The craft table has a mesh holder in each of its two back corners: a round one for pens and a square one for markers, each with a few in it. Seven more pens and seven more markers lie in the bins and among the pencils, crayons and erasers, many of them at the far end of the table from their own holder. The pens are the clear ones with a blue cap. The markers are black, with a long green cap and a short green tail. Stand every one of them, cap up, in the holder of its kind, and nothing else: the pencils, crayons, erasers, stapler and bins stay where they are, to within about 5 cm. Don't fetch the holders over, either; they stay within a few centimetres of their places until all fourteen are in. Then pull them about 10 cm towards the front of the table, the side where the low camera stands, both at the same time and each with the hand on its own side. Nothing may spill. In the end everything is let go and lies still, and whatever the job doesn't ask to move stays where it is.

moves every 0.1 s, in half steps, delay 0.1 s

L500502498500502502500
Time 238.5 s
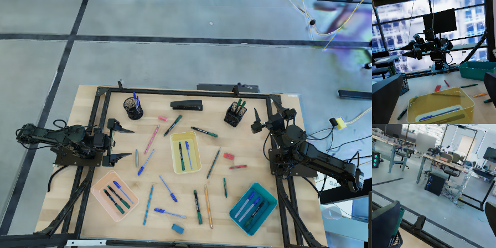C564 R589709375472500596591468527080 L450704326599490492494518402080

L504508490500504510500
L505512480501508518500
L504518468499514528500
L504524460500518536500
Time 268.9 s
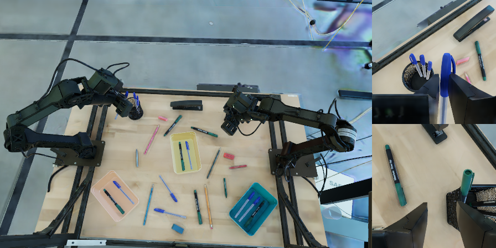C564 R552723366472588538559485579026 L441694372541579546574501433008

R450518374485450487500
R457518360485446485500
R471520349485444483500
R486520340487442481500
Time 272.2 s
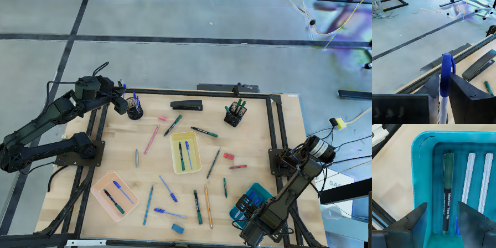C564 R572742262513599499428510568026 L439695383559545567575501434008

R490524494 L495504528527500477494
R492526496 L493508524523500481494
R492528496 L495516520519500485494
R494528496 L497522516515500487494
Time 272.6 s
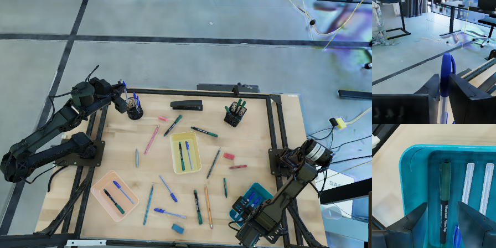C564 R570748261513599499428510568026 L438697389564523573575501434008

R496528498 L499524512512500489494
R498528500 L498530506506500496494
R498528500 L500528500
R500528502 L500532500
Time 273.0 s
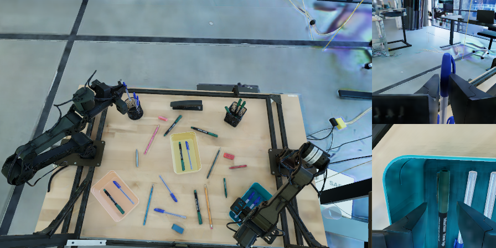C564 R569752260513599499428510568026 L438701391565516574575501434008

R500528500 L500530502
R500524502 L498530506496500498494
R500518502 L498530508492502498494
R502516502 L498530510492502498494
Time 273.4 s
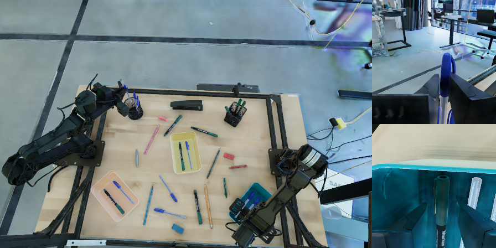C564 R569757261513599499428510568026 L437706391566515574575499434008

R502516500 L500530508492500498494
R502510500 L498530508492500500494
R502504502 L498530510492500500494
R502504502500500498474 L498530510492500498494
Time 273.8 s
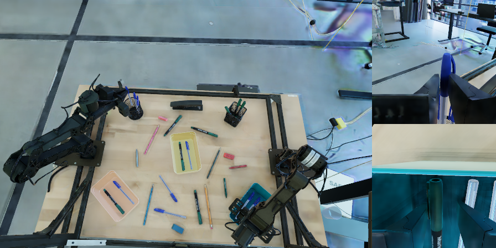C564 R569759261512599498428510568026 L437712393566520573575495434008

R502504502500500498474 L500528508492500498494
R504504504502500498485 L498528508492502498494
R504504504502500498490 L498530508492502498494
R504492502500500498490 L498530510492500498494
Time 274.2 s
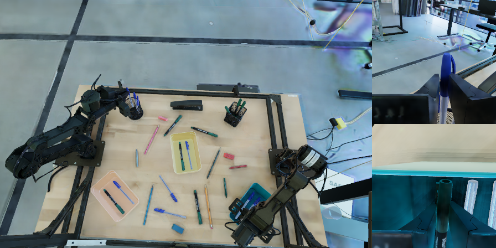C564 R569759261512599498428510568011 L437718395566523571575491434008

R504480502500500498490 L500530508492500498494
R500472500 L498528508492500498494
R498470500 L498530506492502498494
R498468500 L500526506494502500494
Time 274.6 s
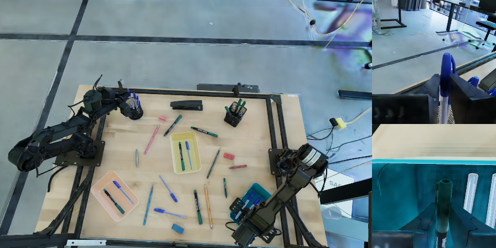C564 R570755261514599499428511568011 L436723397566526570575486435008

R500470500 L500522506494500500494
R500468500 L500518502
R500470500 L500518500
R498468500 L498512500
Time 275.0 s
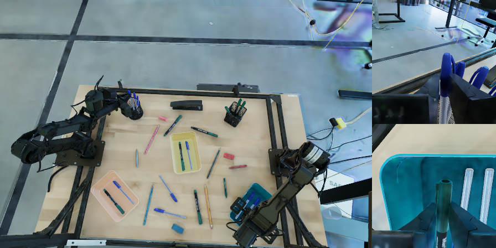C564 R569749261514599499428511568011 L436728397567529569574484435008

R500468500 L500506500
R500468500 L500502500500502500514
R498468500 L500502500500500500511
R498470500 L500500498500500500509
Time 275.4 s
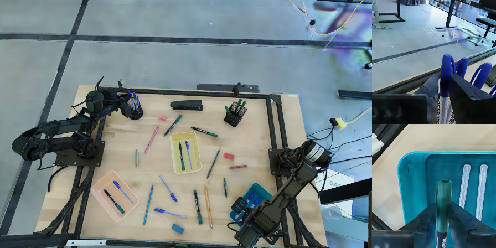C564 R569743260514599499428511568011 L436728397567528569574484435018

R500472500
R500480500
R496480500 L500490500494500504500
R492476500 L498482500488500511500
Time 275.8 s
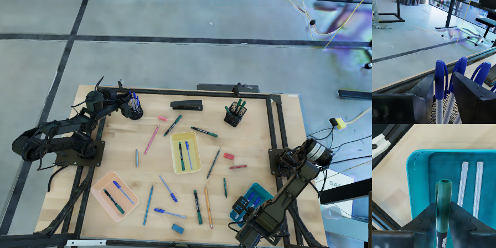C564 R569739260514599498428511568010 L436728397567529569574484435018

R492472502 L500476500485500513500
R492472502 L500474500485500513500
R492472502 L498474500487500513500
R492472500 L500476498485500513500
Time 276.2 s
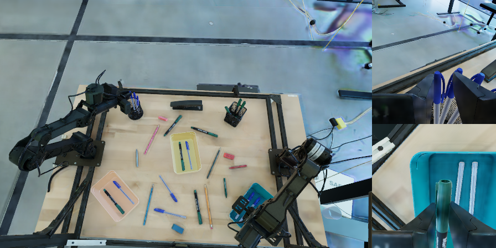C564 R568734260514599498428512568010 L436724397564541565575483436018

R492474500 L500476498485500513509
R492472500 L500474500487500513510
R494484502 L500486500492500508506
R496494500 L500494500
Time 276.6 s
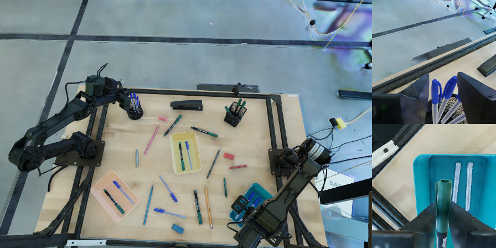C564 R566729260514599498428512568010 L436719397560553561577484438027

hold
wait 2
R494496506500502502490
R481492519498510506490
R462484538496520510490
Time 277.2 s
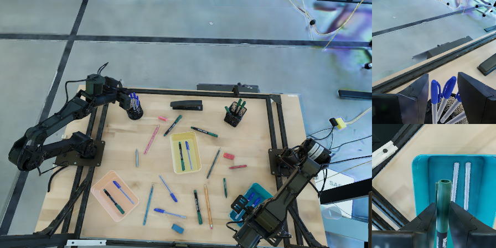C564 R565728261514599498429511569010 L436719397560553560577484438027

R445476557497528514490
R432470579495538516490
R427466600495546520490
R428460620495552524490
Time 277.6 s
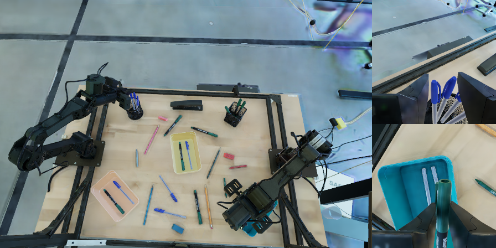C564 R554723273503600493444507583010 L436719397560553560577484438027

R435456637497558528490
R445452655499562530491
R462452668501566530491
R482452671503568530491
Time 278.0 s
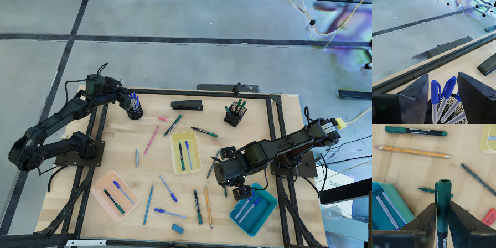C564 R542715302481598495481501598010 L436719397560553560577484438027

R502452672505568530491
R522452665507568530491
R540456656509566530491
R555458644511564527491
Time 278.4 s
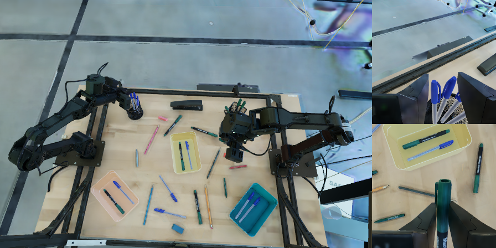C564 R543705335462592513528498596010 L436719397560553560577484438027

R564462625511558523491
R567464605511554519491
R564470585511546517491
R557478563511538514491
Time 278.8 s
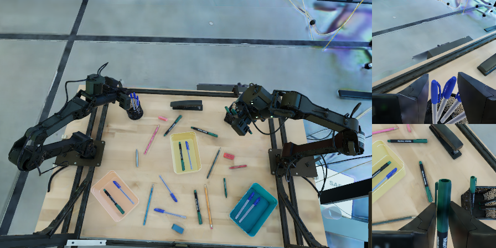C564 R556698359458583536563498577010 L436719397560553560577484438027

R544484546508528510491
R527490525504516506491
R512496509500506502491
hold
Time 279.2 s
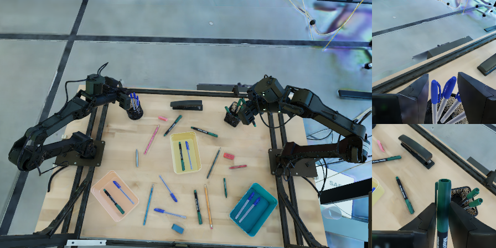C564 R563695367461579548576498565010 L436719397560553560577484438027

hold
hold
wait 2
L504500498498502502500
L516500493498508504500
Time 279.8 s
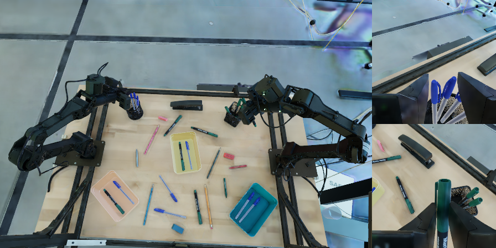C564 R563695367460579547575499566010 L436719397560554560577484438027

L533500488496514508500
L551500480495522514500
L567500469493530520500
L578504456493536524500
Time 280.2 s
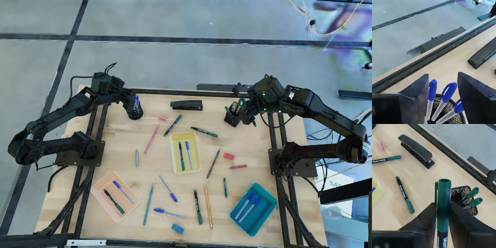C564 R563695367460579547575499566010 L444719394562560551570488430027

L587506446493542526500
L595508431493546530500
L600510415496552534500
L599514397498556536500
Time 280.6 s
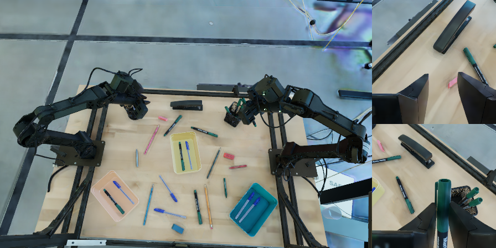C564 R563695367460579547575499566010 L463721379560576526543496410027

L592520383502560538500
L586524370504564540500
L575524358508566540500
L561526349510566538500
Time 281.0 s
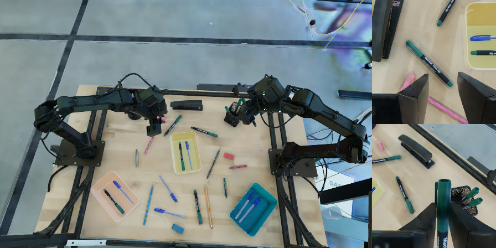C564 R563695367460579547575499566010 L478725357546589506506504400027

L547528344512566535500
L530530342514564533500
L513530347516562531500
L499530356517560529500
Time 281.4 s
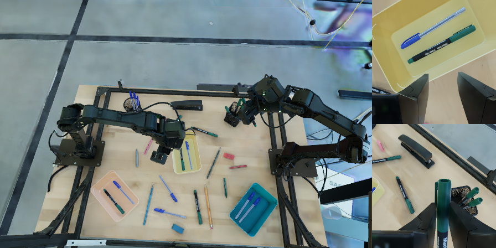C564 R563695367460579547575499566010 L485730327524597498460508409027

L490528366517556525500
L482526383515548521500
L479522401513542517500
L478518421511534514500
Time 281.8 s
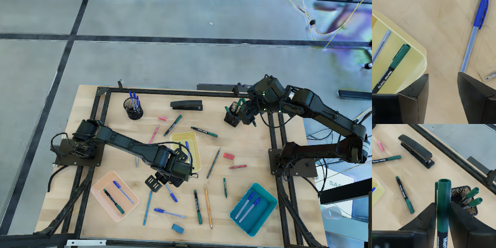C564 R563695367460579547575499566010 L482736302506600503428506431027

L481514443508524510500
L488508469506514506500
L497504488502506502500
hold
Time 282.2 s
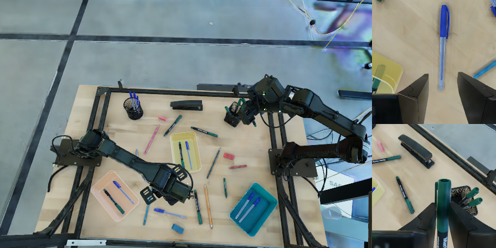C564 R563695367460579547575499566010 L479738292501600507418505443027

hold
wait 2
R503500512514504509490 L502510496502500502500
R503498524527508519490 L506518494502500504500
R505498528533510522490 L510524490502500504500
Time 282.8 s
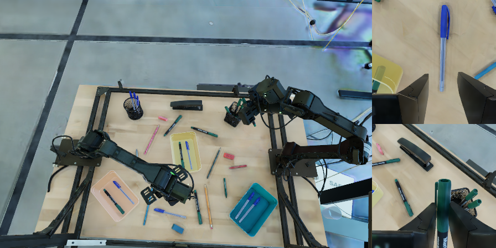C564 R564695368458575552577498564010 L480739292500600508418505443027

R505498528533510522490 L510524490502500504500
R505500528533510520490 L508524490502498506500
R505500528533510520490 L508524490
R507500526533508522490 L508524490500500504500
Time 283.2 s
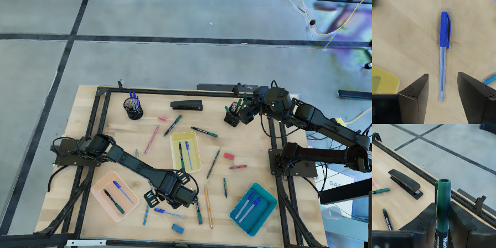C564 R564695374452553570581496558010 L481744290497599510418503443027

R507500528531508523490 L508524490502500506500
R507500528531510523490 L509524488
R507500526533510522490 L507522488502500504500
R505508522529508519490 L508522490502500506500
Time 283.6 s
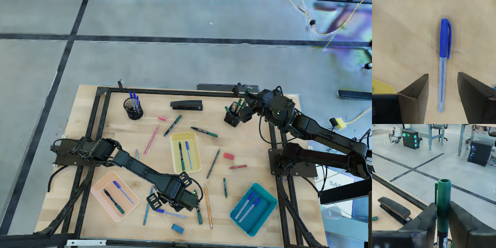C564 R566695380450529582585496553010 L483749288494599511418501443027

R505514520525508515490 L510524492
R505520514517506511490 L508524490502500504500
R504524510512504509490 L507524488502500506500
R502528506506502504490 L507522488
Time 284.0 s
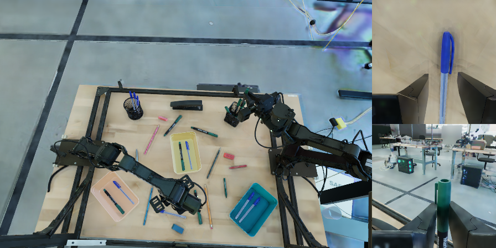C564 R567698383452510587588497548010 L485754286491599512418500443027

R500528502 L508524490502500504500
R498528500 L508520492
R498530500 L506514492500498504500
R498528502498500498490 L504512494
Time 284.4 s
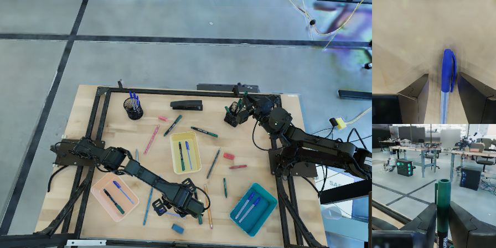C564 R567704384453508588588497547010 L486759284488598514418498443027

R496528504496500494490 L506512494
R494528506494500494490 L504510496
R494528506494500494490 L500506498
R494528504496500494490 L498504500502500502473
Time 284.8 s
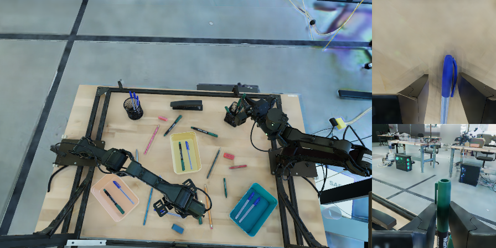C564 R566709384453512588588495547010 L487759284488598514418498442027

R492528504496500494490 L498506500502500502473
R494528504496500494490 L498506498500500502485
R494528504494500494490 L500500498498498500494
R494528504494500494490 L498504500500498502494
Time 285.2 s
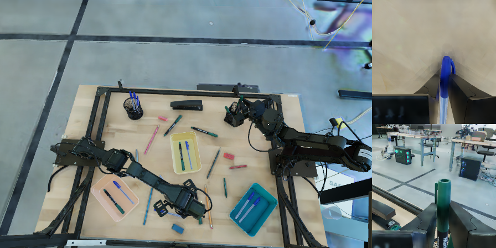C564 R565715385454517587588493548010 L487759284488598514418498443007

R494528504496500494490 L498504500500500502494
R494528504496500494490 L498492500500500500494
R494528504496500494490 L498484500500500498494
R494528504496500494490 L498478500498500496494
